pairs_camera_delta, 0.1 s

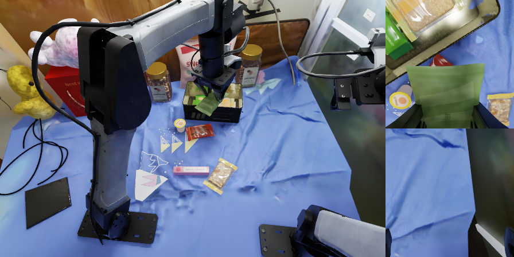R 353 -50 397, 21 26 94, 97 2 -23, 97. L 63 -96 556, 13 58 80, 78 44 -45, 39. Camera 542, -5 -60 -79

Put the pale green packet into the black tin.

R: grip=+1 | L: position x=+11 y=-38 z=+6 rotation rx=+2.5 ry=-2.0 rz=-10.5 grip=-39
